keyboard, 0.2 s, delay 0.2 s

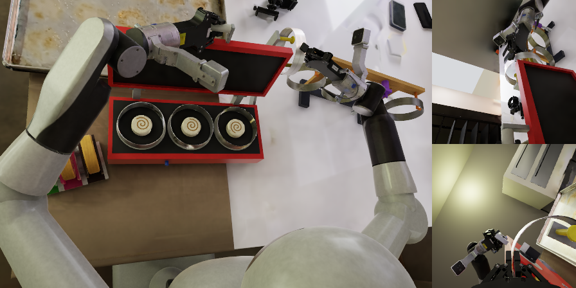R 404 552 478, -92 -19 34, -3 91 42, 4. L 160 518 456, 78 26 57, 3 89 -45, 19. Camera 864, 28 91 32, 96 -29 0

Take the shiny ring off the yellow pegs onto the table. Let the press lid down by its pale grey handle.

R> d11 f1 x4 L> x19
